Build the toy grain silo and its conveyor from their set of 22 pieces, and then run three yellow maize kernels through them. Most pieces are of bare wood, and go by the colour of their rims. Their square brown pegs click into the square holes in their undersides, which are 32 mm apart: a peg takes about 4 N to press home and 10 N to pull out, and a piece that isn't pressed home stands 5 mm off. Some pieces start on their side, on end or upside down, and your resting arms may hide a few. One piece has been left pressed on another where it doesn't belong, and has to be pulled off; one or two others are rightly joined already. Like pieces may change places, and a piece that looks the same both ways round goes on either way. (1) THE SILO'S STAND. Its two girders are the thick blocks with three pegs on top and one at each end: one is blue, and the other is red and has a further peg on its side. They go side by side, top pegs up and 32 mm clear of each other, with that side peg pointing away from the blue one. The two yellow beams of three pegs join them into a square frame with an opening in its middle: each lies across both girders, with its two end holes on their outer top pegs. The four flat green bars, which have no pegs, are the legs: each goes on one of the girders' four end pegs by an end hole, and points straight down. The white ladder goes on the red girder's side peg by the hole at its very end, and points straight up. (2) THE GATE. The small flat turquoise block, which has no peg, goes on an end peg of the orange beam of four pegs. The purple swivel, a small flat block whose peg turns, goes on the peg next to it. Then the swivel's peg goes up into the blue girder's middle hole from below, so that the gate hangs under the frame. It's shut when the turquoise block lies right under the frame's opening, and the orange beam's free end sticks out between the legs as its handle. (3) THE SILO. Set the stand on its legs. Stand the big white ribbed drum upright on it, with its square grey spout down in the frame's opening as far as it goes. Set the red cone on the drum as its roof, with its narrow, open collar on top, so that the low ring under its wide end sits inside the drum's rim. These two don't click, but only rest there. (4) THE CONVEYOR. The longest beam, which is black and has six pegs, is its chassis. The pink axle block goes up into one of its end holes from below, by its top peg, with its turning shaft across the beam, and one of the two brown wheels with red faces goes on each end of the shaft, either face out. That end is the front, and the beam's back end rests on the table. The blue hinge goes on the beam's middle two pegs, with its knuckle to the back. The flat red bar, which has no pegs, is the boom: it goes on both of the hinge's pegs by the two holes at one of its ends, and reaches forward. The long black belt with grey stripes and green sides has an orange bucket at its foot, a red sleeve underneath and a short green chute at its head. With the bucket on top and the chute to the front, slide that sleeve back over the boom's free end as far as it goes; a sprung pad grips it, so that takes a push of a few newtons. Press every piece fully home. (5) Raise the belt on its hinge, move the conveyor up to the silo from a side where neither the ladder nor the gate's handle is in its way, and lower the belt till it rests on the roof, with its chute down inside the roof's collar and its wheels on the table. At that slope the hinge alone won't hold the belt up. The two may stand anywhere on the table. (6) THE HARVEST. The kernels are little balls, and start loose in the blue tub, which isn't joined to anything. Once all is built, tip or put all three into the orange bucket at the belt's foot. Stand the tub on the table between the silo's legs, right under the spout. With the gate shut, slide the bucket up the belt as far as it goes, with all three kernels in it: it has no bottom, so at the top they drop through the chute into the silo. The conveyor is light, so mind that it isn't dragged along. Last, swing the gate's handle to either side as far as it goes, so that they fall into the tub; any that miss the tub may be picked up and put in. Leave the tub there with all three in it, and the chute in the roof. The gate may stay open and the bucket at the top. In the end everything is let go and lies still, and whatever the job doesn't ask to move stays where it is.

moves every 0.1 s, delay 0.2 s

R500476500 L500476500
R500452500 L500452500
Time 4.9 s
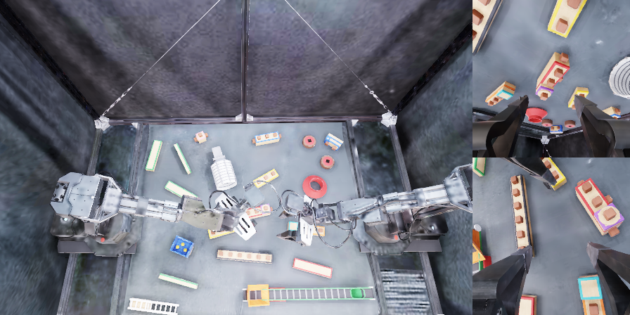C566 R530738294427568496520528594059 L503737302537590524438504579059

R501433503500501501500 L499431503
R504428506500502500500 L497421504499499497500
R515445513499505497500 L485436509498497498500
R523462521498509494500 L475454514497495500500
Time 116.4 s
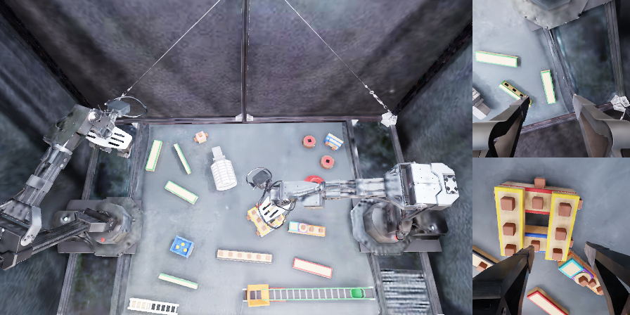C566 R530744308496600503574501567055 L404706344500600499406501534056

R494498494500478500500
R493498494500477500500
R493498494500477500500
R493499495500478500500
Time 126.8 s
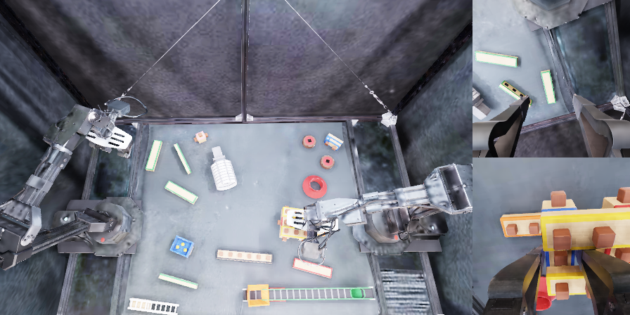C566 R552746297500600498401501515031 L404706344500600499406501534056

R500502500
R500503500
R500503500
R500503500
R500503500
R500503500
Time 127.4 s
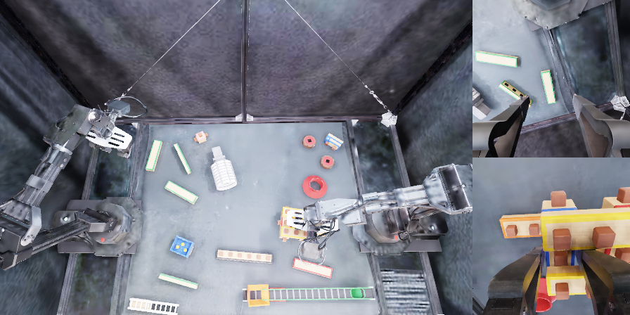C566 R552747297500600498401501515031 L404706344500600499406501534056

R500502500
hold
hold
hold
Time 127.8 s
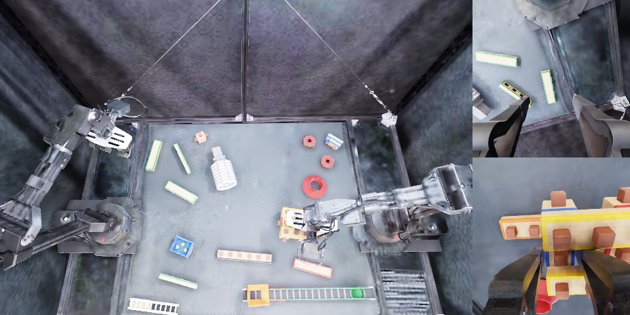C566 R552748297500600498401501515031 L404706344500600499406501534056

R501503500
R502506500
R503506500
R503506500
R503507500
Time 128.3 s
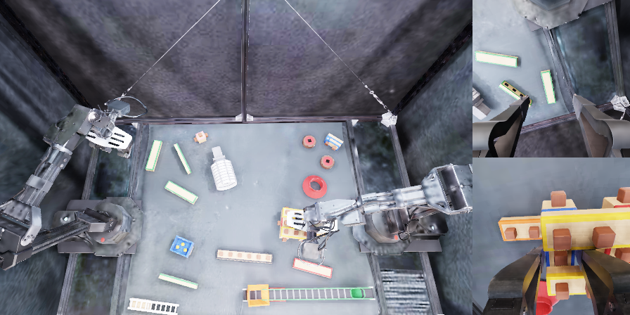C566 R552749297500600498401500515031 L404706344500600499406501534056

R504509500
R505510500
R505510500
R500500500500500500490
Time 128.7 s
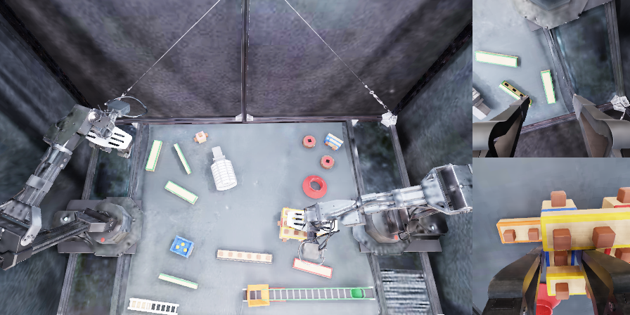C566 R553750297499600498401499515031 L404706344500600499406501534056

R500500500
R502502500
R502502500
R502502500500500499526
R502502500500500499526
R499500500500500500522
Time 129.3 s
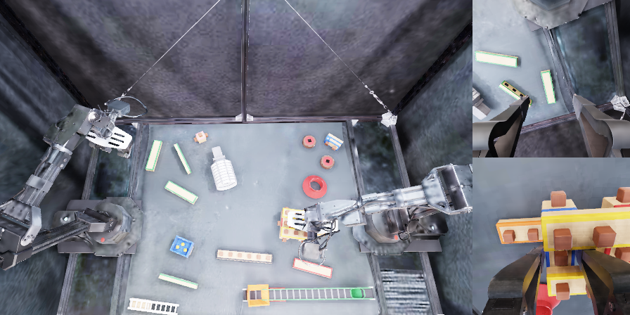C566 R553750297498600498401499515032 L404706344500600499406501534056

R496497500500500501505
R497480500
R498464500
R502458509499507505500
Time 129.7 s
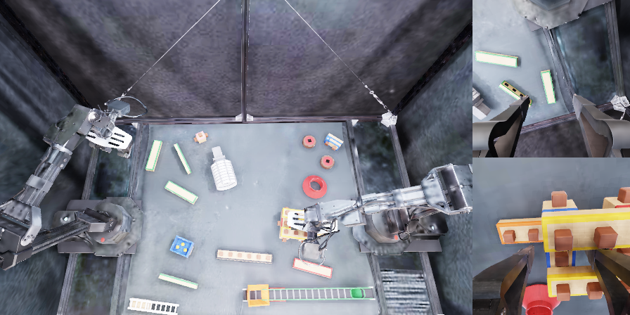C566 R553750297499600498401499515055 L404706344500600499406501534056

R508462517498513508500
R514475525497519509500
R521487528496521507500
R522492527495521507500
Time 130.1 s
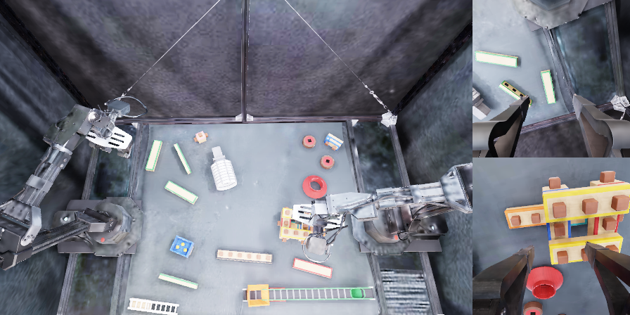C566 R555738300493600497403494522055 L404706344500600499406501534056

R520492528496522508500
R519493528496522509500
R519495528496521509500
R518496528496521509500
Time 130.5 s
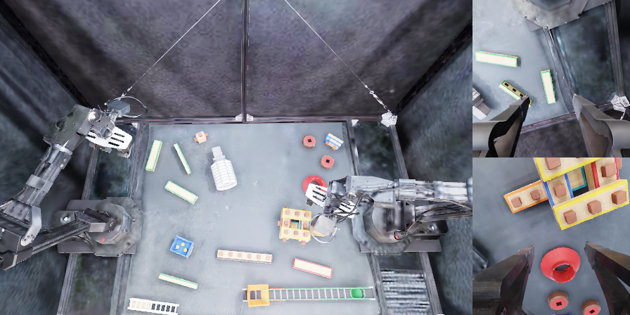C566 R562735310483598495412487546055 L404706344500600499406501534056

R518497528496521509500
R518498527496521509500
R518500527496521509500
R518501527495521509500
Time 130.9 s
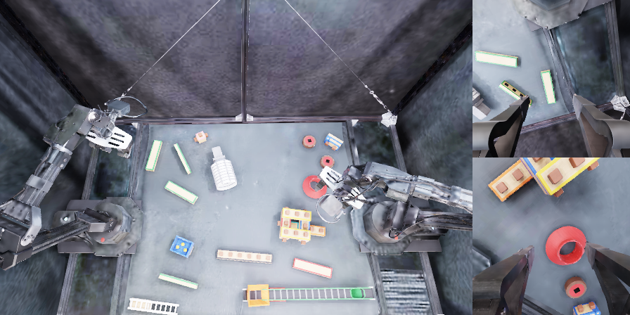C566 R568733318472596495426482565055 L404706344500600499406501534056

R517500527495521509500
R518500527495522509500
R518500527495521509500
R518500527495521509500
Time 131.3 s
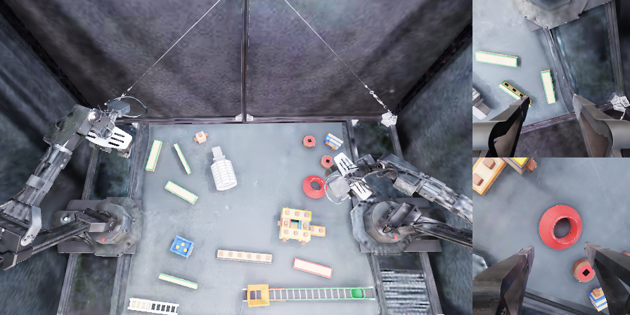C566 R575733329460592500449478583055 L404706344500600499406501534056

R518500527495521509500
R517500527495522510500
R517501526494522510500
R518502527494521510500
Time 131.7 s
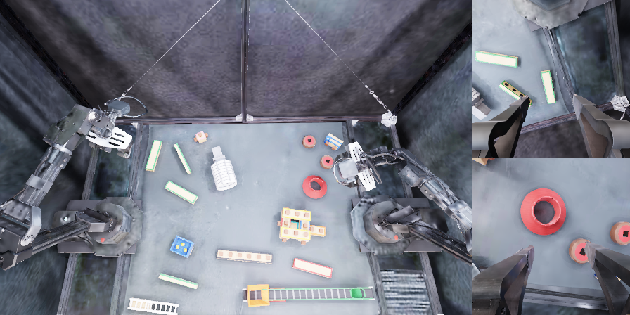C566 R582733339451587508474477594055 L404706344500600499406501534056

R518502527494521510500
R518504527494521510500
R518505527495521510500
R518507527495521510500
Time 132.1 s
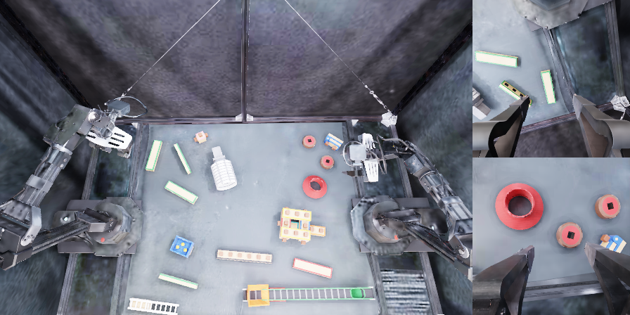C566 R588733348445582516501481598055 L404706344500600499406501534056

R518509527495521510500
R519514528495521510500
R519518528495521510500
R518523526496520509500
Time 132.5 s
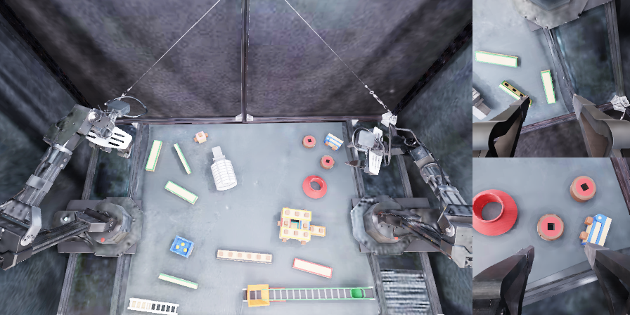C566 R595736358441576526526487596055 L404706344500600499406501534056

R515524522496517508500
R513521518497515507500
R508514511498510505500
R505512509498507504500
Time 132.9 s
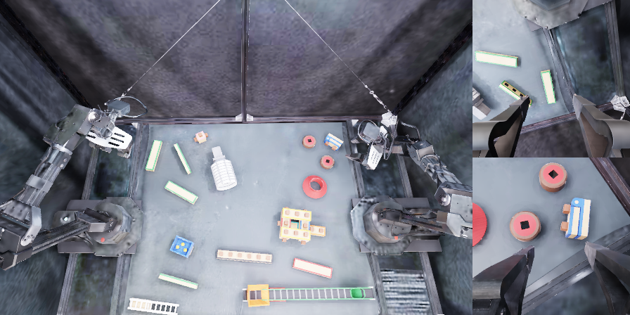C566 R600743366441572536547495588055 L404706344500600499406501534056

R503511509499506503500
R503511509499506503500
R503510507499505503500
R502508506499504502500
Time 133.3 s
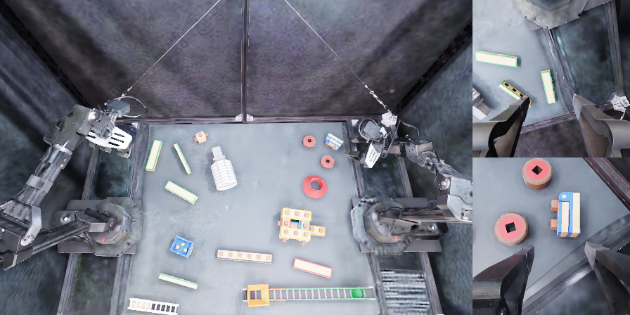C566 R602748369441571539554498584055 L404706344500600499406501534056

R501507505499504502500
R501507505499503502500
R501507505499503502500
R501505504500502502500
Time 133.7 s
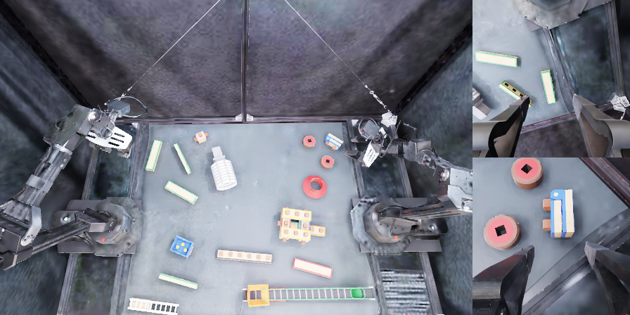C566 R602751371442570541558500581055 L404706344500600499406501534056

R501502503
hold
hold
hold
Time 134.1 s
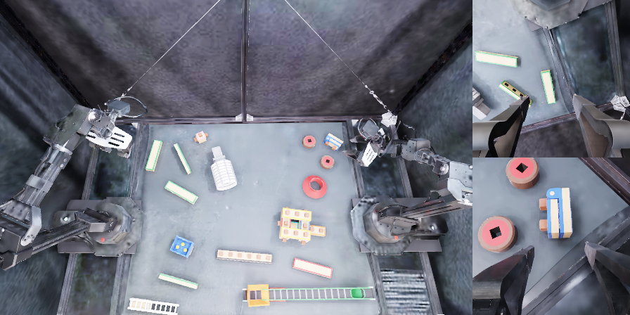C566 R603753372442570542560501580055 L404706344500600499406501534056

hold
R493505507501501500500
R486510513501502500500
R487508509
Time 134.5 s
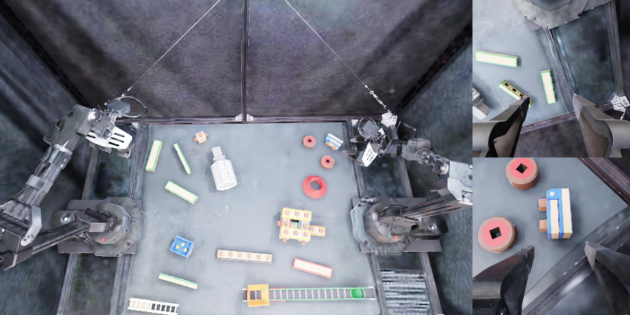C566 R603753373442569543560502580055 L404706344500600499406501534056

R487508510
R490509511
R488511511
R491506508
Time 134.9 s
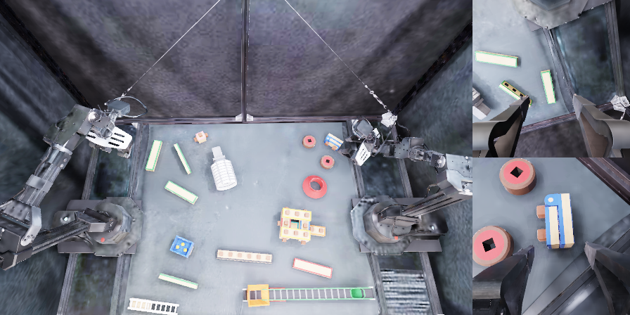C566 R599757375443569544562502579055 L404706344500600499406501534056

R493504507
R494504507
R493504507
R493505506
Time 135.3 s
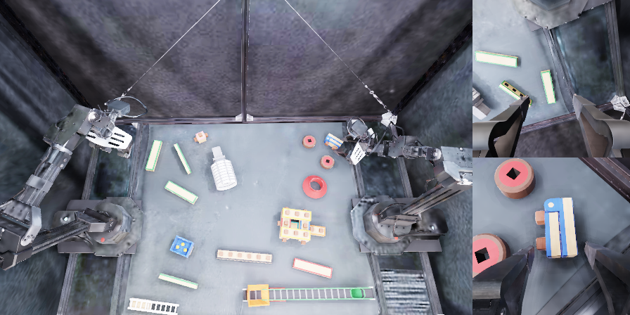C566 R596760377443569544562502578055 L404706344500600499406501534056

R493503506
R495502502
R496500500
R497500498
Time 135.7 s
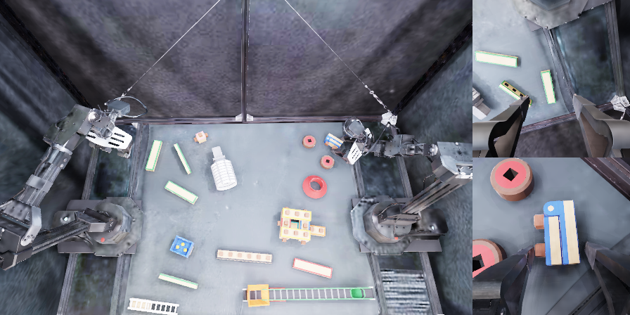C566 R595762378443569543562502578055 L404706344500600499406501534056

R497500498
R497500497
R498500498
R498500497
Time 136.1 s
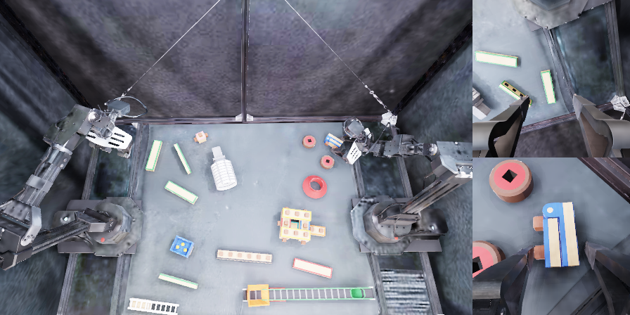C566 R595762379443569544562501578055 L404706344500600499406501534056

R497500498
R498500498
R498500498
hold
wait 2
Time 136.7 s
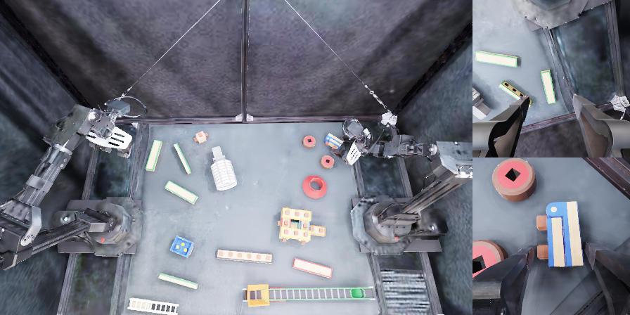C566 R594762378443569544562501579055 L404706344500600499406501534056

hold
R500499501500500500460
R500499500499500500460
R500499501500500501460
R500499501500501501460
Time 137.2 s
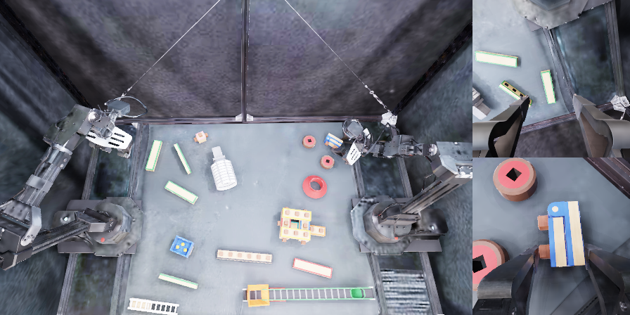C566 R594762378443569543561501579043 L404706344500600499406501534056

R501499502500501500460
R501500501500500500460
hold
hold
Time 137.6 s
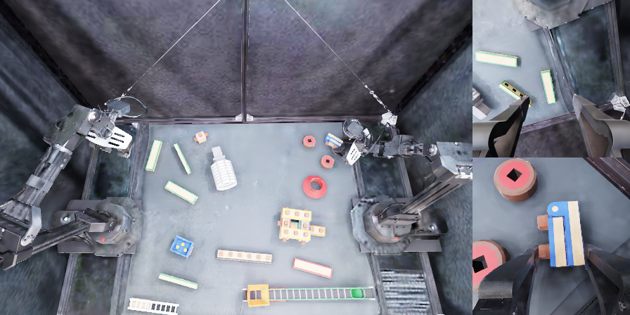C566 R594762378442569543561501579042 L404706344500600499406501534056

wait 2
R497481499500499498490
R494463497499498495490
R486456493500494488490
R479459487501489482490
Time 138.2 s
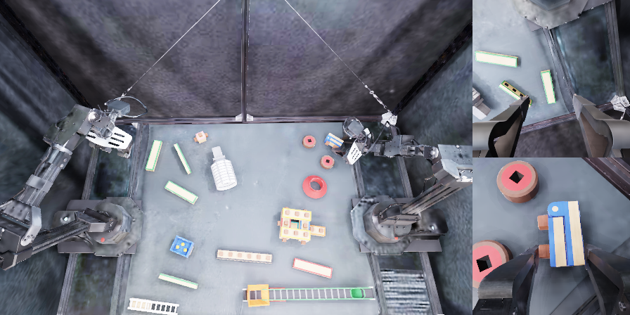C566 R594759377443570542562503579042 L404706344500600499406501534056

R474467485502486479490
R475472485502485478490
R475479487502486478490
R475483488502486478490
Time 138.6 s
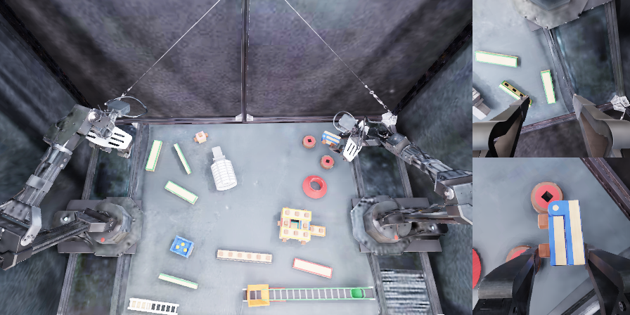C566 R587746373451579536555497583042 L404706344500600499406501534056

R474489488502486479490
R473490488502486479490
R473494488502487480490
R472497488501487480490
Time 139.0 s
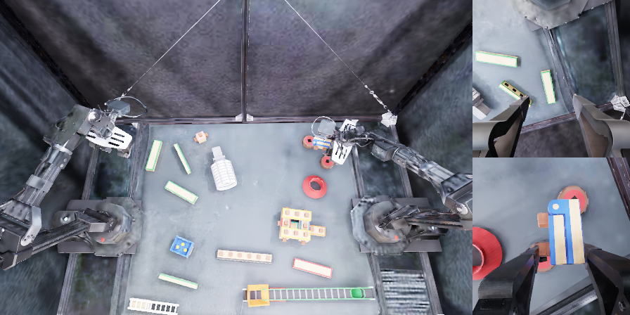C566 R577740366469591528538485591041 L404706344500600499406501534056

R472498488501487480490
R471498487500488480490
R470497487500488481490
R470498487500488481490
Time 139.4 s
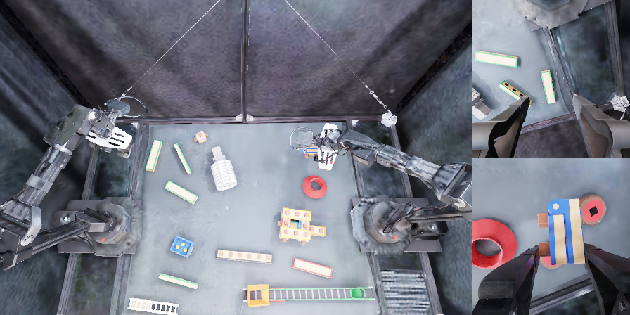C566 R569739360489596524519478596041 L404706344500600499406501534056

R470498486500488481490
R469498486500488482490
R470498485500489482490
R470498485500489482490
